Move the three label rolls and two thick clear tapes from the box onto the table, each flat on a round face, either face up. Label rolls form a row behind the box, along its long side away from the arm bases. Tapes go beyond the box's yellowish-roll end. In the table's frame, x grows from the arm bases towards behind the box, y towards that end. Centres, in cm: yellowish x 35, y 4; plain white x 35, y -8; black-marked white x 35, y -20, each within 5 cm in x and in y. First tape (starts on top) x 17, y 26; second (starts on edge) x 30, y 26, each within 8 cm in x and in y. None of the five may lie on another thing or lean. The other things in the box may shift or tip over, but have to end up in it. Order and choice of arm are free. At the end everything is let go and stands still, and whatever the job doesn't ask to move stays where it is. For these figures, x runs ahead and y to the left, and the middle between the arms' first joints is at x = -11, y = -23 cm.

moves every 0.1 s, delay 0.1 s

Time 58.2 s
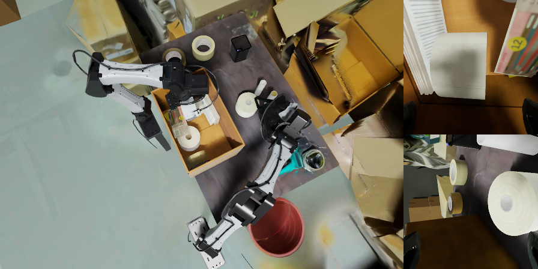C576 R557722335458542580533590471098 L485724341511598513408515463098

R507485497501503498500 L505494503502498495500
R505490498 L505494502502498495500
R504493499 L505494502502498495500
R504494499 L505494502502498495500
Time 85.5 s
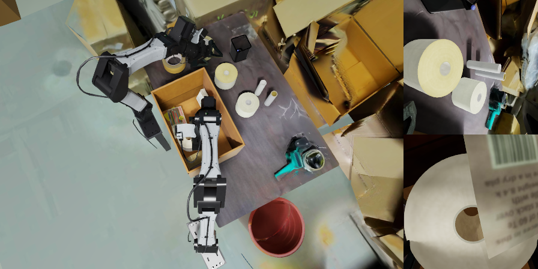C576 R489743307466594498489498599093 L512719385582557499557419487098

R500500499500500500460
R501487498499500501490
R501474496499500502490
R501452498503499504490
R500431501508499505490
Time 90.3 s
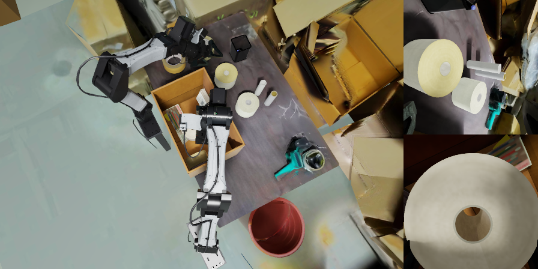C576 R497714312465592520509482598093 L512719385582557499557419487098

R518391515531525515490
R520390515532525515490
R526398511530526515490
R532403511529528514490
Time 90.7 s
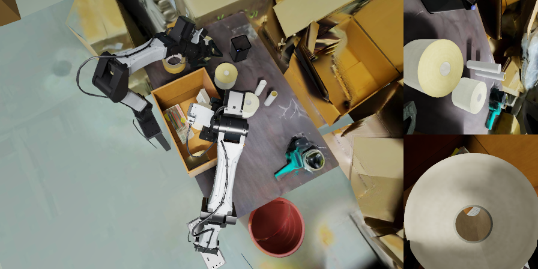C576 R505689313466581547537466586093 L512719385582557499557419487098

R542415511526530513490
R549422512525531511490
R558446517520532510490
R565468522514533509490
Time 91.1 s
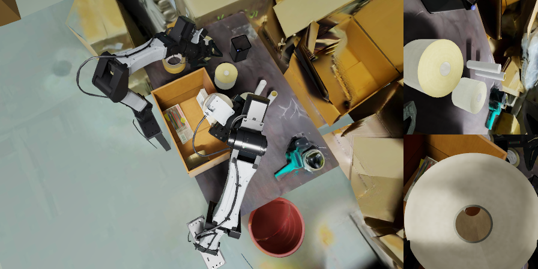C576 R520675312475573564566465566093 L512719385582557499557419487098

R567491523507533508490
R569505524503532506490
R566526524497529506490
R563542521492527506490
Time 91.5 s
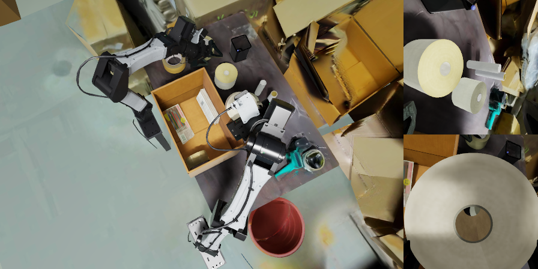C576 R538679313489576565587476543093 L512719385582557499557419487098

R557553516489525506490
R552556513487522505490
R545555511488519503490
R542557512488517502490
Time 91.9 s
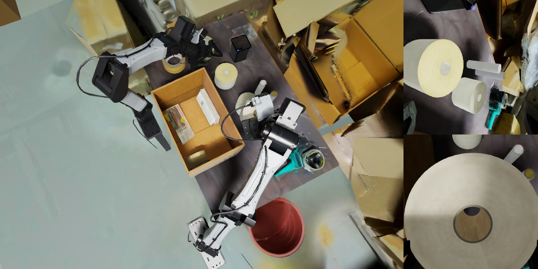C576 R551700312493587548596493527093 L512719385582557499557419487098

R541559511489517500490
R542561513489516499490
R543565520493514497490
R545567528496512495490
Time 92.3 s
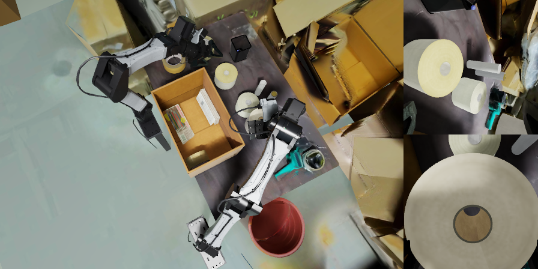C576 R559719312494594532599502514093 L512719385582557499557419487098

R538550529503509492490
R534532533509506490490
R526522528511504490490
R522508524512502489490
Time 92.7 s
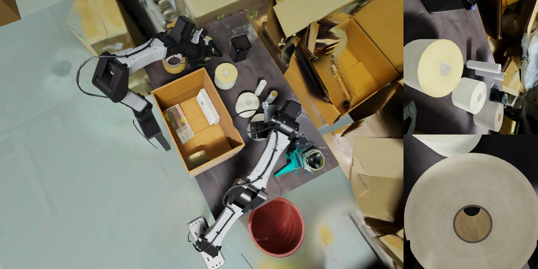C576 R563739314494597525600504508093 L512719385582557499557419487098

R518501519512502490490
R515493515511502491490
R514497512507502492490
R513501509504502494490
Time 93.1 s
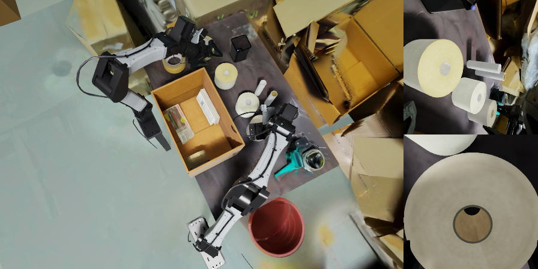C576 R564743314495596527600503508093 L512719385582557499557419487098

R513500509504502494490
R513500509504502494490
R513500509504502494490
R513500509504502494490
R513500509504502494490
R513500509504502494490
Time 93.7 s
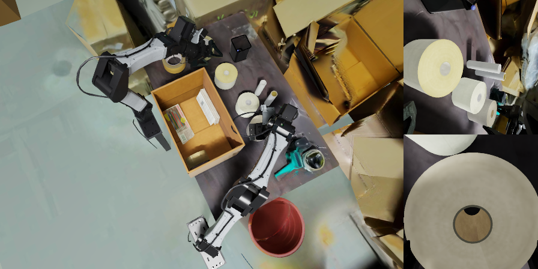C576 R563743314495596527600503508093 L512719385582557499557419487098

R513500509504502494490
R513500509504502494490
R513500509504502494490
R513500509504502494490
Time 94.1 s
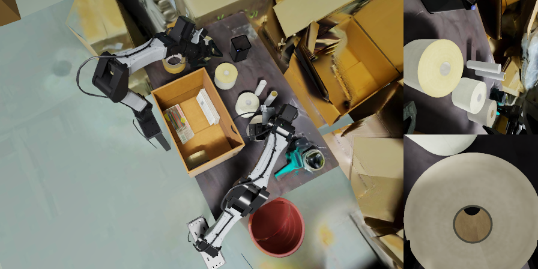C576 R563743314495596527600503508093 L512719385582557499557419487098

R513500509504502494490
R513500509504502494490
R513500509504502494490
R513501509503502495514
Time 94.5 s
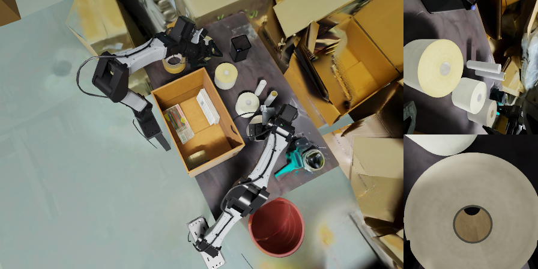C576 R563743314495596528600502508093 L512719385582557499557419487098

R512503508502502495506
R512492505502502495506
R512482501502502495500
R512467496502502495500
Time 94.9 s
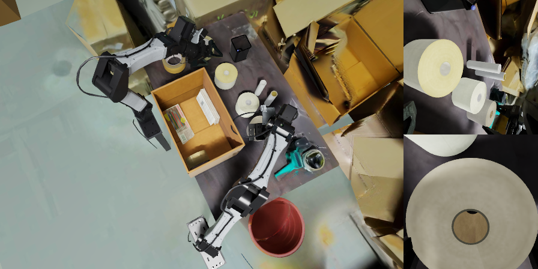C576 R564742314496596528600502508098 L512719385582557499557419487098

R511455492502502495500
R511450492503502494500
R508452491504501494500
R503456490504501494500
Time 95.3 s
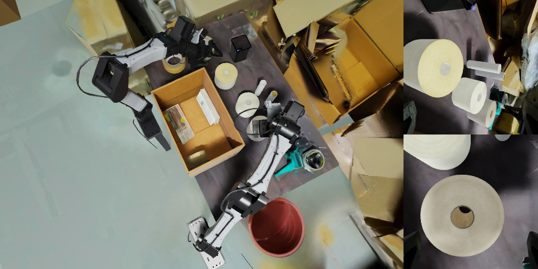C576 R566728316500593535600497507098 L512719385582557499557419487098

R502458491504501494500
R503460493505501494500
R505462495506501493500
R504470495504501494500
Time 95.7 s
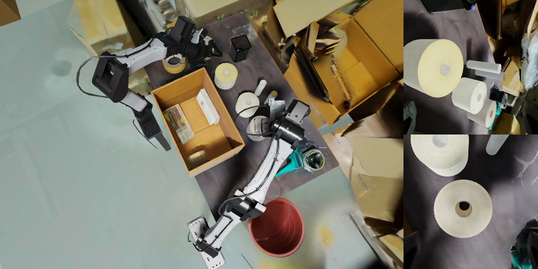C576 R566716314504591541600493506098 L512719385582557499557419487098

R505475496504501495500
R506485497502501496500
R505493497500501497500
R506495497
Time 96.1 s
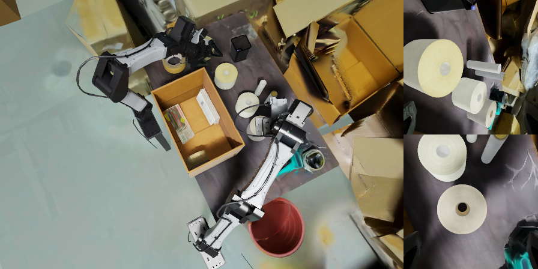C576 R565711314506590544599491506098 L512719385582557499557419487098

R506495498
R506497498
R506500498
R506501498
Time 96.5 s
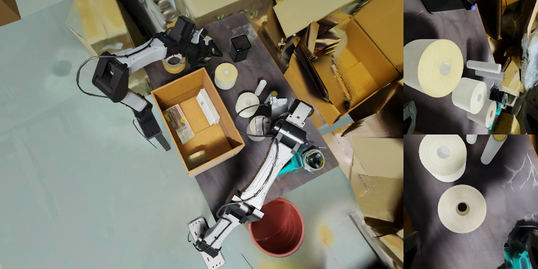C576 R565709313506589545599490506098 L512719385582557499557419487098

R506501498
R506500498
R506501498
R506500498
R506501498
R506500498
R506500498
R506500499
R506500499
R506500499
R506502499
R506503499
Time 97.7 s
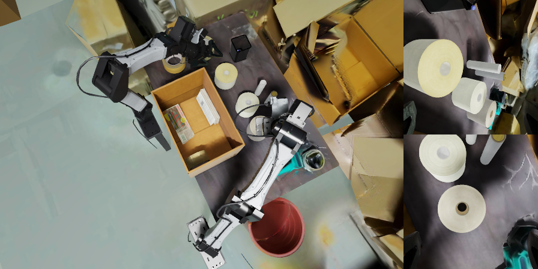C576 R565709313506589545599490506098 L512719385582557499557419487098

R506503499
R506503499
R506503499
R506503499
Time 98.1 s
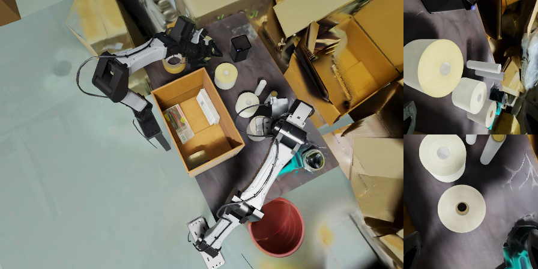C576 R565709313506589545599490506098 L512719385582557499557419487098

R506503499
R506503499
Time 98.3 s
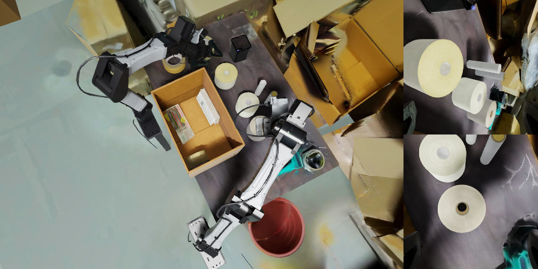C576 R565709313506589545599490506098 L512719385582557499557419487098

done
